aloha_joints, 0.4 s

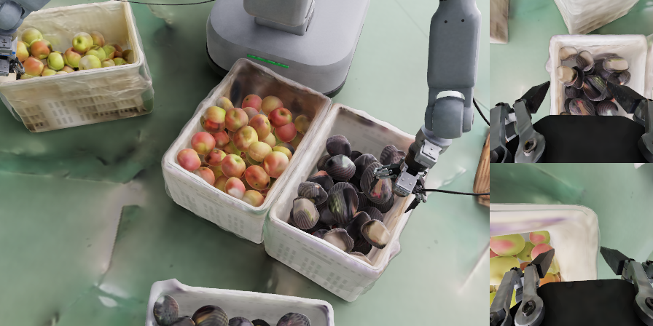R joints -163 -37 47 26 86 -4 -35, 475 -813 236, 25 -31 -92, 50 -77 39, 86. L joints 111 53 -20 -75 -128 21 30, 563 485 401, 34 -12 -93, -20 -98 6, 101. Camera 1193 262 1496, -48 -13 -86, -33 94 4
[1.938, 0.933, -0.342, -1.311, -2.233, 0.371, 0.518, 1.00, -2.848, -0.637, 0.827, 0.450, 1.500, -0.067, -0.615, 0.85]

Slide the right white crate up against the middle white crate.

[1.938, 0.933, -0.342, -1.311, -2.233, 0.371, 0.518, 1.00, -2.698, -0.601, 0.773, 0.666, 1.436, -0.099, -0.517, 0.85]
